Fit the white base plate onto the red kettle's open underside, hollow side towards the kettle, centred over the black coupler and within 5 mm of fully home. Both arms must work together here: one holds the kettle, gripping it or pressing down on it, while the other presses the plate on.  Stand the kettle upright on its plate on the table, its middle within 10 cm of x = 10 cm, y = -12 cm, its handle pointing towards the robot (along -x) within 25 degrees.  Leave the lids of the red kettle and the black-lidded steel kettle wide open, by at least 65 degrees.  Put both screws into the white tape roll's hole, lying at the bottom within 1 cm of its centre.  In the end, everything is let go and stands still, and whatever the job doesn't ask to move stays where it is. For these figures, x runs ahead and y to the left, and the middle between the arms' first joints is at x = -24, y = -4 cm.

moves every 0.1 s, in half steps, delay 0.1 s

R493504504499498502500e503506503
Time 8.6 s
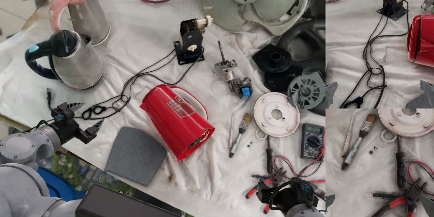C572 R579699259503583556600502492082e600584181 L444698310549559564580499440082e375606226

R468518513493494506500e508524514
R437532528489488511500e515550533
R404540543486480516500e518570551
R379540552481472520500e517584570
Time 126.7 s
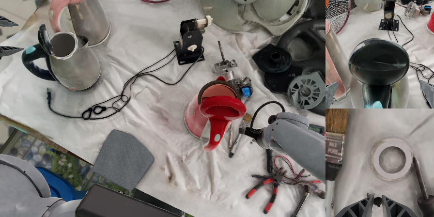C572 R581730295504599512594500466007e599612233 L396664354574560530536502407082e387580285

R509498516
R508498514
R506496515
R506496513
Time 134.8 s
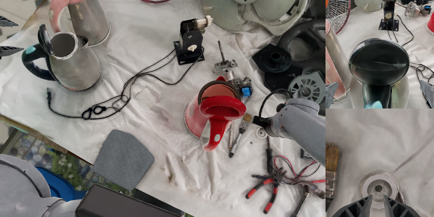C572 R588728303505599513594499467010e598611237 L396664354574560530536502407082e387580285

R441496435501464502500e519490457
R446496438499470502500e517492462
R474498468499488502500e507496481
R495500491
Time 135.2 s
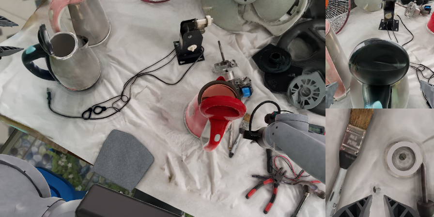C572 R579727294502599514599500486010e600610231 L396664354574560530536502407082e387580285

hold
hold
hold
R502508499499500498509
R500516500500500500509
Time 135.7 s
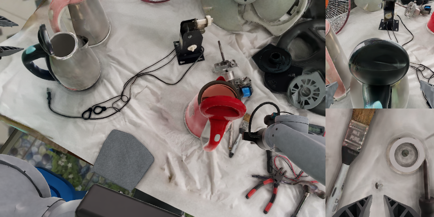C572 R579727293502599514599500487012e600610231 L396664354574560530536502407082e387580285

R498520501500500500506
R498518499
R496516499
R498516499
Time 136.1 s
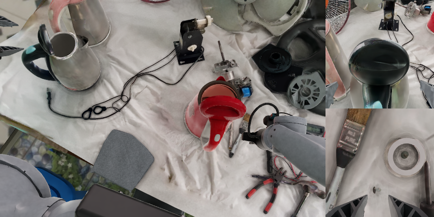C572 R579730294502599514599500486020e599611232 L396664354574560530536502407082e387580285

R498514501
R498512501
R496510499
R498510499
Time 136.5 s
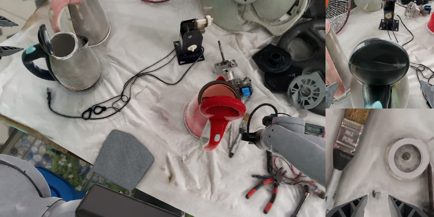C572 R579732294502599514599500486020e599613233 L396664354574560530536502407082e387580285

R498510499
R498510499
R496510499
R498508499
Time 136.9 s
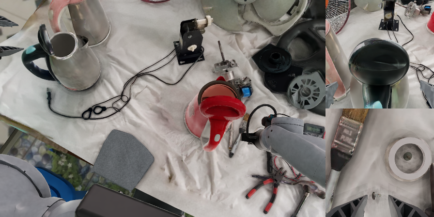C572 R579734294502599514599500486020e598614234 L396664354574560530536502407082e387580285

R498508499
R498506499
R498506499
R498506499
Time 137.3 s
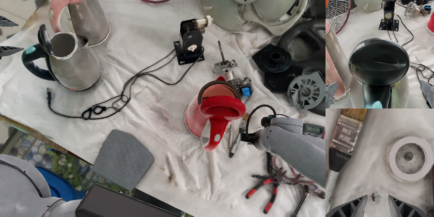C572 R579735294502599514599500486020e598614234 L396664354574560530536502407082e387580285

R498508499
R496508499
R497508497
R497508497
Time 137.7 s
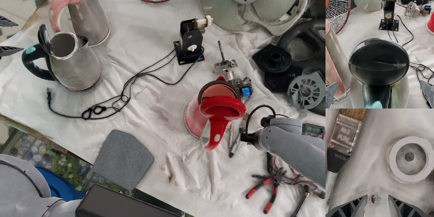C572 R579736294502599514599500486020e597615234 L396664354574560530536502407082e387580285

R498508499
R496506499500498500494
R498504499500498500494
R498502499498500501490
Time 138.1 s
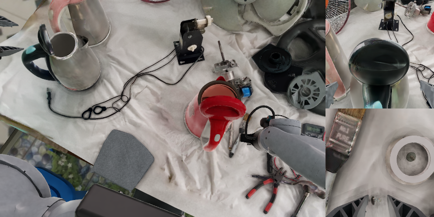C572 R579736294502599514599500487016e597615235 L396664354574560530536502407082e387580285

R498502499498500501492
R498500499500500500494
R498500499500500500495
R498502499500500500495
